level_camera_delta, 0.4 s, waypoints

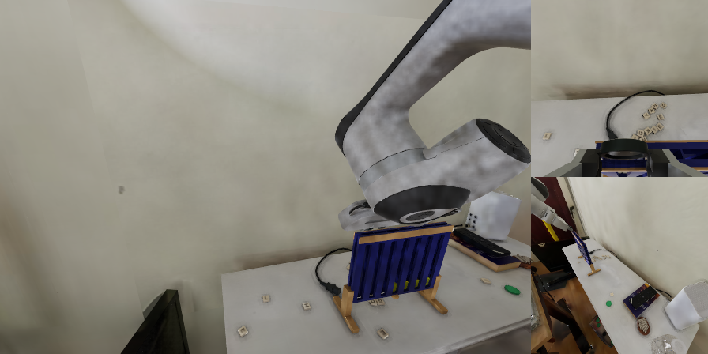R 241 251 427, -12 77 63, 98 0 19, 31. Camera 531, 0 31 95, 100 0 0

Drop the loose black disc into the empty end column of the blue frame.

R500507500500500501496
